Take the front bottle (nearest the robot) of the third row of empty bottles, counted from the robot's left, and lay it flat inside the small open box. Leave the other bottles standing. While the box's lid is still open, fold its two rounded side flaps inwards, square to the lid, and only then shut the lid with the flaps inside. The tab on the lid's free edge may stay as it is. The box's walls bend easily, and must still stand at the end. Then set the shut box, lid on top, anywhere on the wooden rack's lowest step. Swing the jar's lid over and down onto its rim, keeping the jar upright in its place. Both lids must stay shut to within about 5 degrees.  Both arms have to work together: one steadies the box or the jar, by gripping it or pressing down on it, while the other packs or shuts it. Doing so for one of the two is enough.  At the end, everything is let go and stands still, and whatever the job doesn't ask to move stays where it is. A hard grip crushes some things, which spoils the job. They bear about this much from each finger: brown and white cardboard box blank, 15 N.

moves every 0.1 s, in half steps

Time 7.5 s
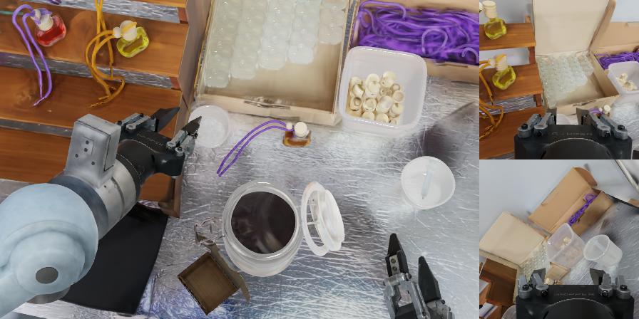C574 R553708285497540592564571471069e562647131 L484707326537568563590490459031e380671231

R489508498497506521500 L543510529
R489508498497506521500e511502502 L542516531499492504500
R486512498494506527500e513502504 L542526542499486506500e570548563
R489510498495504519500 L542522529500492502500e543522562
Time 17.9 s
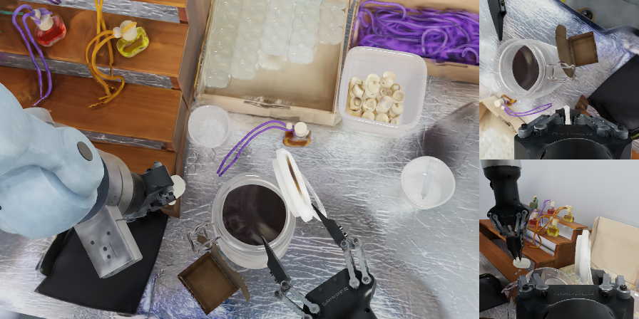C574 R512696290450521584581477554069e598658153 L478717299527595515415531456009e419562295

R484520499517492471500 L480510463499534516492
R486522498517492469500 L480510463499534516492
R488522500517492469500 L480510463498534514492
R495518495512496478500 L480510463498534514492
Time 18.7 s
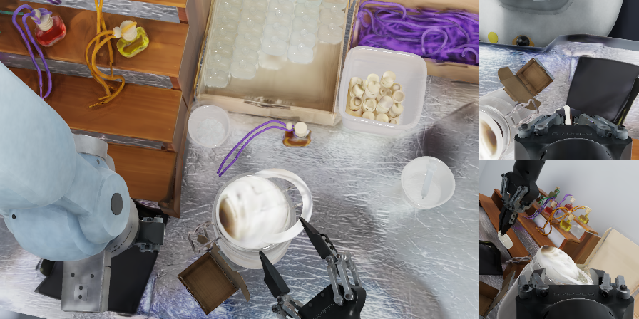C574 R510703287450520584565445552069e599658154 L469721285508600504400508504009e436559297

R515502471 L502512463496534515492
R522486460 L509512468501536508492e512528524
R528472451 L513512469506538499492e487538529
R515478467 L518512464505534495492
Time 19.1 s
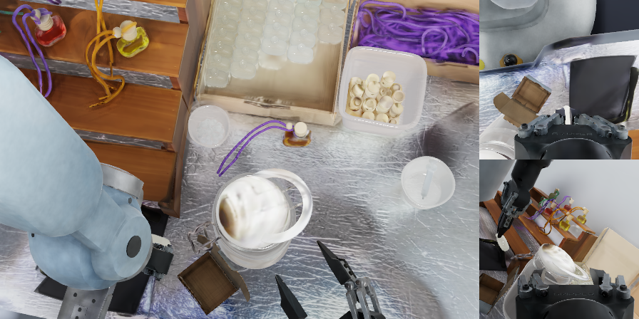C574 R515700278450521584565445552069e605647152 L470724280504600506406502533009e441564302

R502492488 L518514464506536497492
L523514470506538497492e513542528
L525514469506536497492e497550531
L531512470505530495492
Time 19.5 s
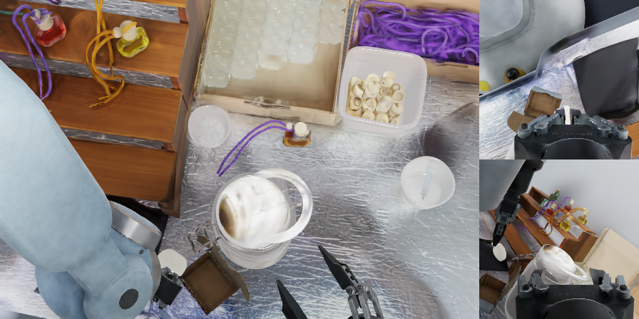C574 R515699278450521584565445553069e605645151 L475726276508599510418501557009e445571306

L526510475503528495492
L519508481504524497492e495536519
L510506488502512498492e461540521
L511506482498508498492
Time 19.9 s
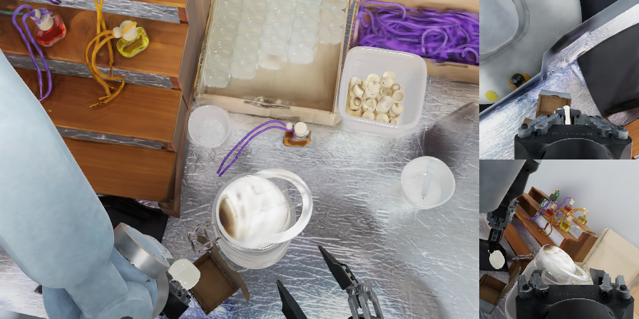C574 R515699278450521584565445553069e605645151 L478727274511599512426500567009e446576309

L514504487502512498492
L516506487504514497492e480536516
L512506488502514498492e463542519
L513506482500512498492
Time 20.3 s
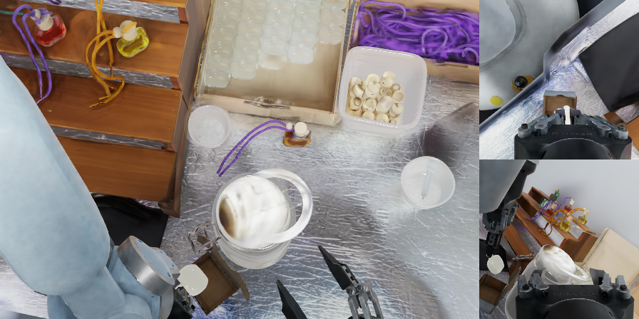C574 R515699278450521584565445553069e605645151 L481729272513598513434499575009e443582312

L510504490500508498492
L507502491e477520506
L503500495e472518505
L503500495
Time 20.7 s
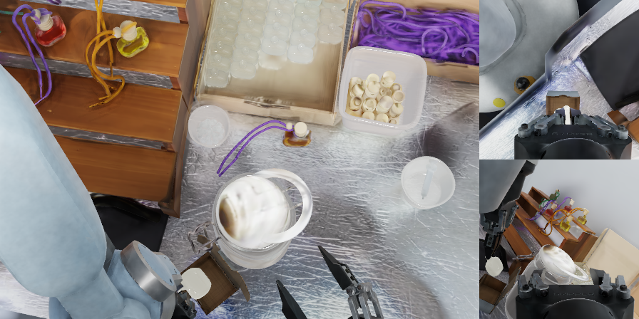C574 R515699278450521584565445553069e605645151 L481729271514598512436499577009e441584312

L503500495
hold
hold
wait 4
L505518503507500493492
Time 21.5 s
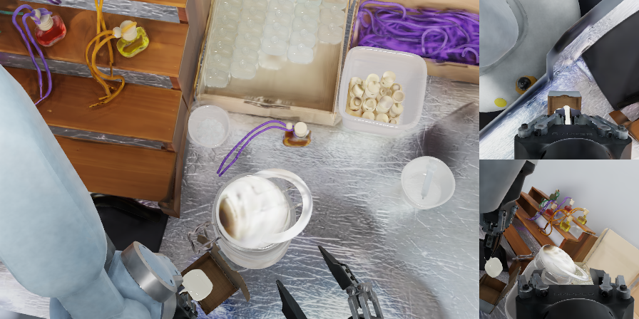C574 R515699278450521584565445553069e605645151 L483729271516598513436500577009e440587313

L510538509512500486492
L500550500510500488492e482602523
L500548502512498488492e465610518
L500542498505496493492
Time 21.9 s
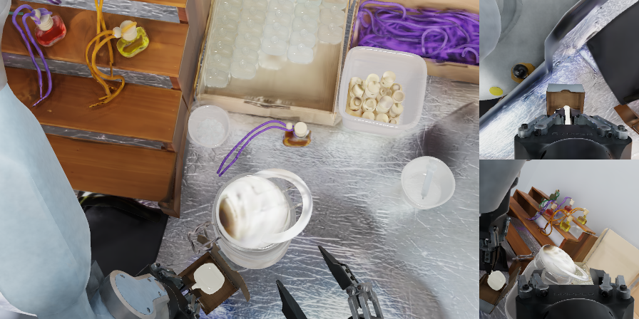C574 R515699278450521584565445553069e605645151 L485737273526594522436500576009e438603317

L497538496
L501532506e461546498
L502526502e451546496
L500516502
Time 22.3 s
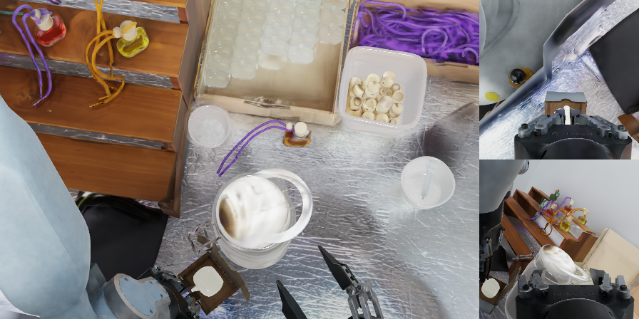C574 R515699278450521584565445553069e605645151 L485743273525594522435500576009e433611317

L504512501
L503514504
L505516503e486522498
L507514503e483522497
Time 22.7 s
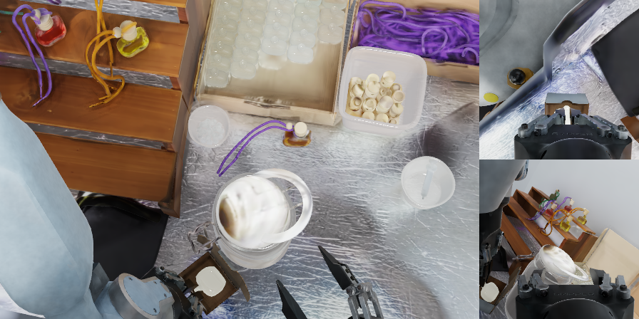C574 R515699278450521584565445553069e605645151 L486745273525594522435500576009e432614317

L503514504
L503510504
L500506502
hold
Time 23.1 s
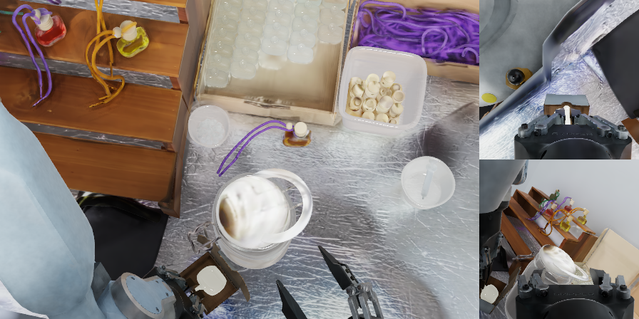C574 R515699278450521584565445553069e605645151 L486747274525594522435500576009e431616316

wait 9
L502502502500502500514
L502502502500502500514
L500502502502500500512
hold
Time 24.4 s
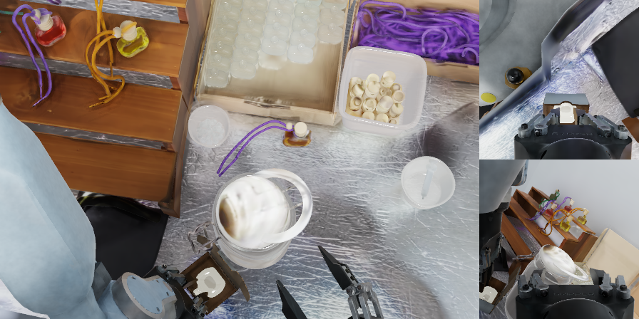C574 R515699278450521584565445553068e605645151 L486747274526594522435500576022e431616316

hold
hold
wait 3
L500486500
L500472500
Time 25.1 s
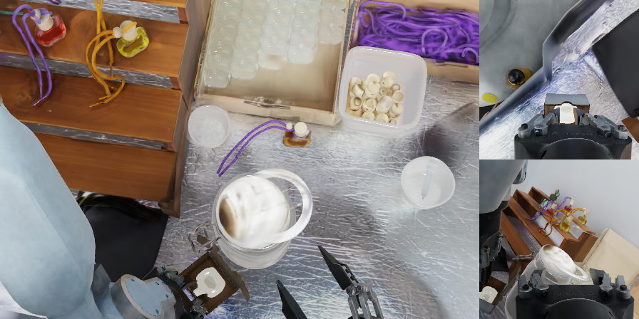C574 R515699278450521584565445553068e605645151 L486746274525594522435499576022e431615316

L500464500
L500462502
L500476502
L502492502
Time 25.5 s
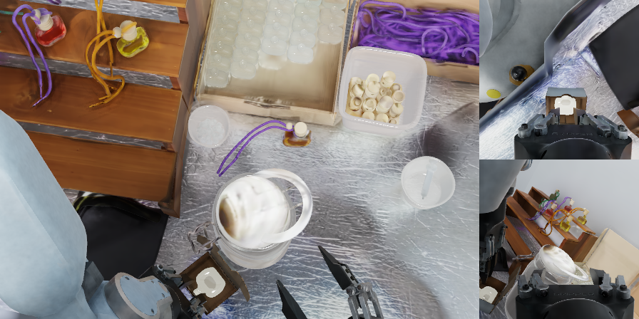C574 R515699278450521584565445553068e605645151 L486740273525594522435500576022e429611316

hold
Le489500498
Le489500498
hold
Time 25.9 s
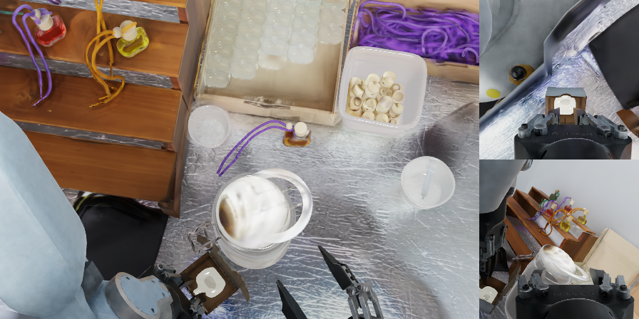C574 R515699278450521584565445553068e605645151 L486740274525594522435499576022e429611316

hold
hold
L500498500490500512540
L498496500479500522540
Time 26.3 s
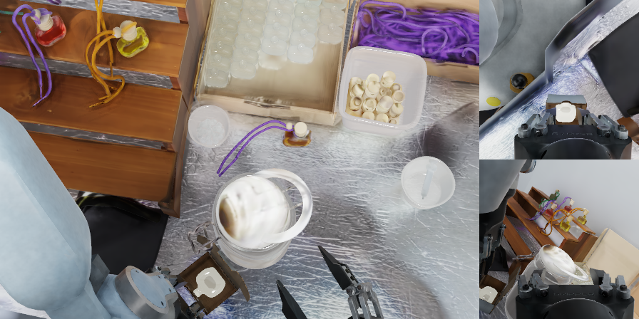C574 R515699278450521584565445553068e605645151 L484741272518597516435500576042e429609316

L515490514488500512540
L513492516497500505534
L505506503498500502523
L507516505500500500512
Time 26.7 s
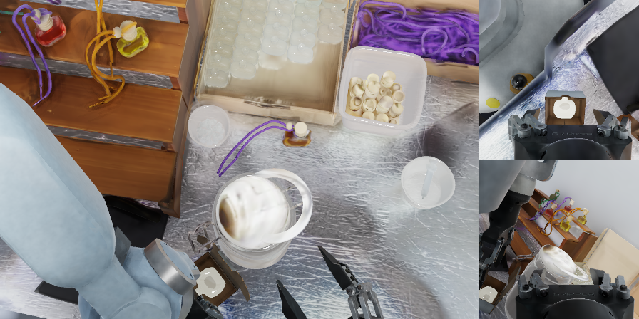C574 R515699278450521584565445553068e605645151 L485740274514598512435500576083e430605316

L505528503
L505532503
L500530502
L500518500
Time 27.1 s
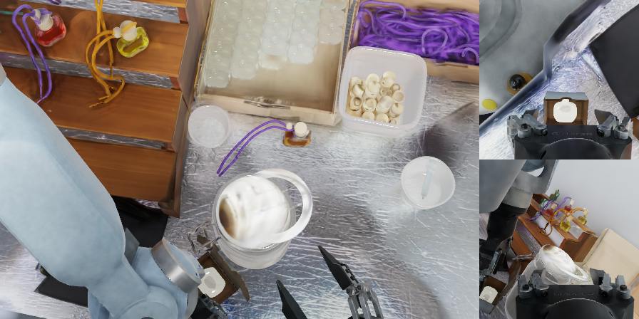C574 R515699278450521584565445553068e605645151 L486746274514598512435500576086e432610317

L500514500
L500514500
L500516500
L500516500
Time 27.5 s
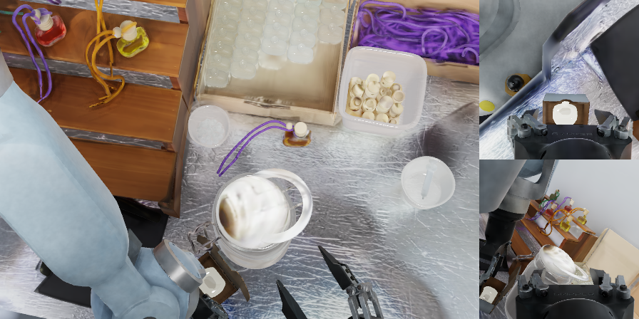C574 R515699278450521584565445553068e605645151 L486749275514598512435500576086e432612317

L500516500
L500516500e496520499
L500510498e494516499
hold
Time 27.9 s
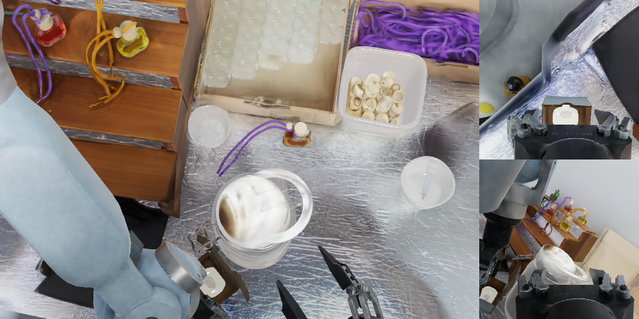C574 R515699278450521584565445553068e605645151 L487751274514598512435500576086e432615317

hold
hold
hold
L500500500500500500479
L500500500500500500479
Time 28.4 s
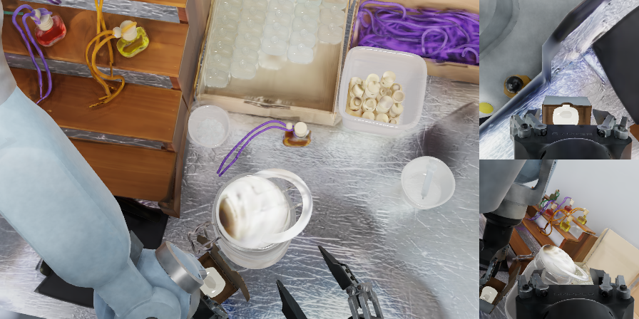C574 R515699278450521584565445553068e605645151 L487751274514598512435500576075e432615317

L500500500500500500485
hold
hold
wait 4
L488498490
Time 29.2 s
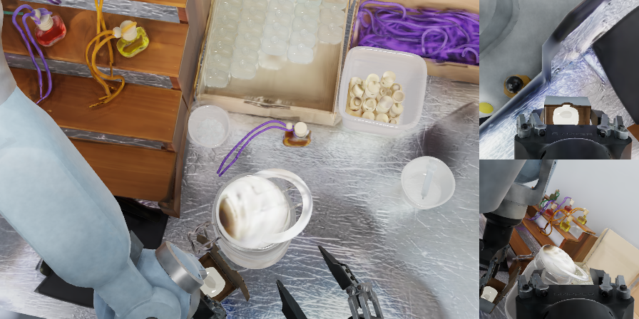C574 R515699278450521584565445553068e605645151 L487751274514598512435500576068e432615317

L476498480
L467498471
L467498471
L468486477
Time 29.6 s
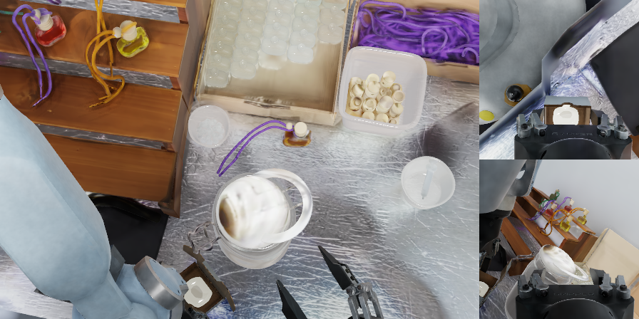C574 R515699278450521584565445553068e605645151 L481750270515598512435500576068e429615316

L466476481
L468460493
L468452501
L480468503
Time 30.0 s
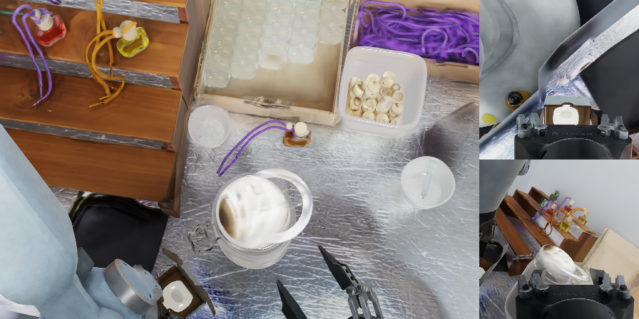C574 R515699278450521584565445553068e605645151 L476744269514598512435500576068e424609315

L492488501
hold
hold
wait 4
R509504507495494495536 L485480517497498505500
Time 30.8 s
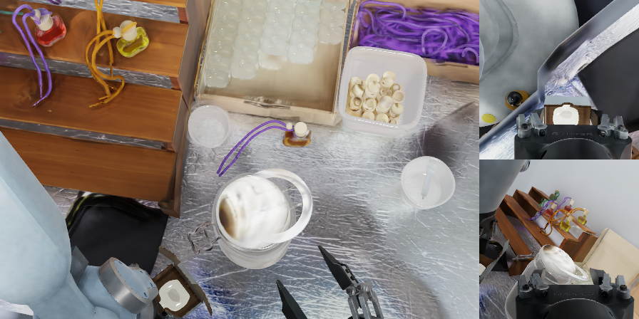C574 R515700278449522583565446554073e606644152 L474742269513598511435500576068e422605314

R518508513492488487536 L469460532495498507500
R525504516493484483526 L466450550497496507500
R514500512496488490508 L477468532497496505500
R514502512494488489500 L482466536499496504500
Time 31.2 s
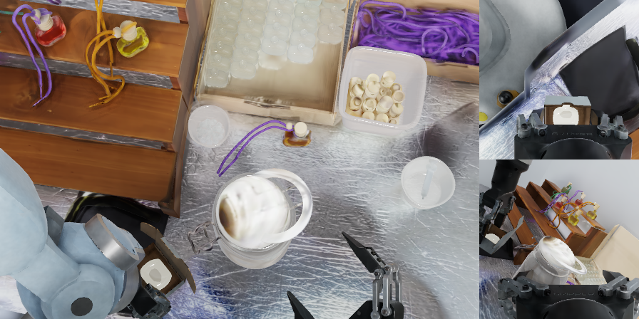C574 R519701280444531577555444562103e614640158 L468735275509599508434500575068e414590308

R520508513491486485500 L474456537495496507500
R526502520493484485500 L474446551495496507500
R525506518491482483500 L485444553497496507500
R528506520491482481500 L496440558e465442449
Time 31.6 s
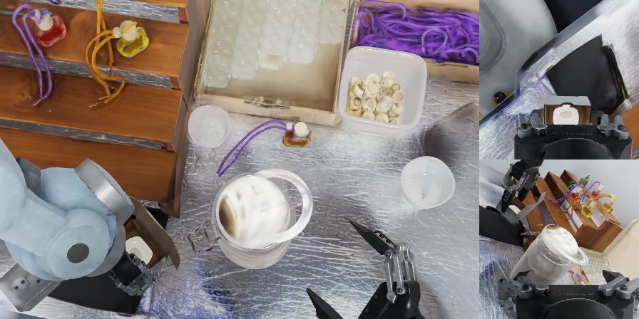C574 R523704282440543568541444572103e622635167 L463724282503600503432500573068e408576299

R526504520493484485500 L505444552502498502500e466454453
R523504518493484485500 L518444548
R527508518491484483500 L526442548
R528508520491484483500 L531438550
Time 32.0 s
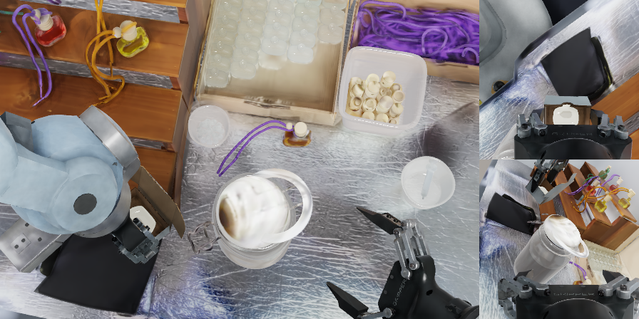C574 R527705285437553557526446580103e628630176 L466713290502600502431500572068e405568292

R521506515496490489500 L520460535
R521504515496490489500 L524462532
R522510512490486488500 L528452532500498500500
R530508523491484483500 L536442547
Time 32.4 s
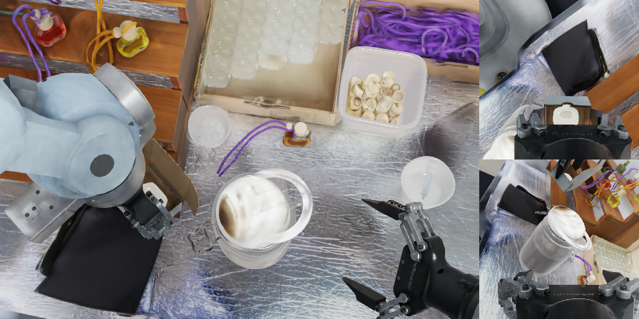C574 R531707287437562547514449585103e630630182 L470704295502600502431500572068e407561288

R535510525491484481500 L547450541
R535508527491482481500 L560456532504500497500
R529504526493486485500 L555466523e552464495
R529502526494488487500 L559480514506500497500e561470504
